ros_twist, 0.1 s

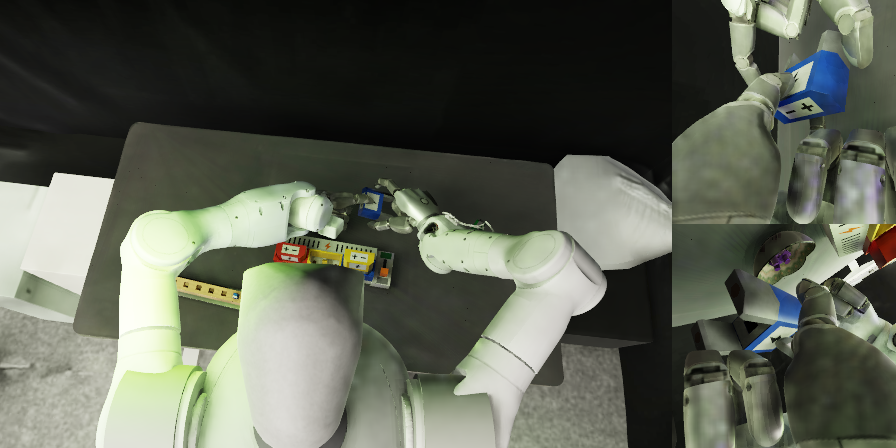R 491 -153 101, 22 61 -76, -97 20 -13, 85, tips -63 -41 201, -63 -142 200, -29 -73 101, -9 -77 96, 10 -85 87. L 497 -122 111, 5 -95 -30, 20 30 -93, 30, tips -46 77 196, -46 117 195, -23 80 98, -2 81 92, 15 86 84. Camera 33 -36 1199, 35 -1 -94, 1 -100 1

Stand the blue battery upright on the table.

right_twist: {linear: {x: 0.000, y: 0.000, z: 0.000}, angular: {x: 0.00, y: 0.00, z: 0.00}}
right_gripper: {position: 0.089}
right_thumb: {thumb_x: 0.000, thumb_y: 0.000, thumb_z: 0.000}
right_index: {index_x: 0.000, index_y: 0.000, index_z: 0.000}
right_middle: {middle_x: 0.000, middle_y: 0.000, middle_z: 0.000}
right_ring: {ring_x: 0.000, ring_y: 0.000, ring_z: 0.000}
right_little: {little_x: 0.000, little_y: 0.000, little_z: 0.000}
left_twist: {linear: {x: -0.004, y: -0.002, z: -0.003}, angular: {x: 0.00, y: 0.00, z: 0.00}}
left_gripper: {position: 0.000}
left_thumb: {thumb_x: 0.000, thumb_y: 0.000, thumb_z: 0.000}
left_index: {index_x: 0.000, index_y: 0.000, index_z: 0.000}
left_middle: {middle_x: 0.000, middle_y: 0.000, middle_z: 0.000}
left_ring: {ring_x: 0.000, ring_y: 0.000, ring_z: 0.000}
left_little: {little_x: 0.000, little_y: 0.000, little_z: 0.000}
